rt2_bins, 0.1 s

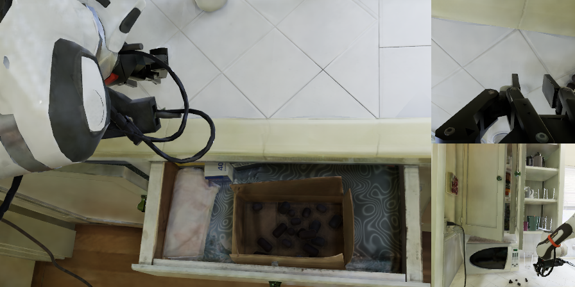R 577 -173 80, 23 -10 -97, 35 94 -1, 33. Camera 174 -311 711, 38 11 -92, -35 -90 -26

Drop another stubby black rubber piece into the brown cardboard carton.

0 139 137 125 127 126 125 159
